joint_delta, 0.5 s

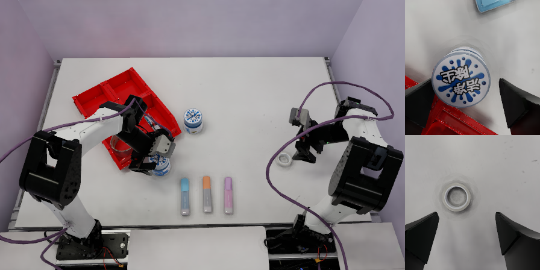R joints -23 92 61 -63 -44 -97, 280 -327 83, 25 65 -72, 95 -31 4, 75. L joints -21 98 64 -55 37 86, 253 130 55, -19 -56 -81, -95 31 1, 86. Camera -180 -4 953, 50 -2 -86, -3 -100 1

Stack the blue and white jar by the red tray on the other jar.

R440535492446490406499 L482513479554498473501
